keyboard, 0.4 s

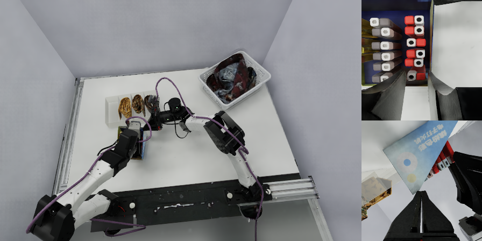R -189 881 451, -98 14 -12, 3 -53 -85, 0. L -226 905 360, 5 72 69, 100 0 -8, 31. Camera 987, -1 87 48, 100 2 0

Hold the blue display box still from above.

R> a1 f3 s2 k1 L> r38 s8 i7 l3 x1
